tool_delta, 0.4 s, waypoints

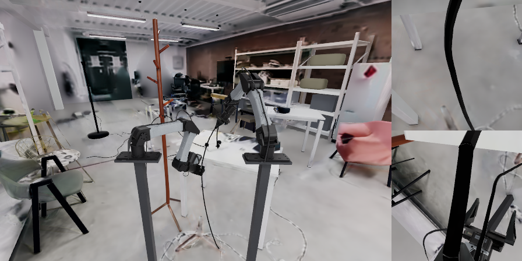R 149 397 1179, -55 82 14, 73 56 -39, 5. L 11 670 1062, 40 52 75, 87 4 -49, 96. Camera 1407, 0 34 94, 100 0 0

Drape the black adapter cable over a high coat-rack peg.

R500500500499501500495 L485502501504499494501
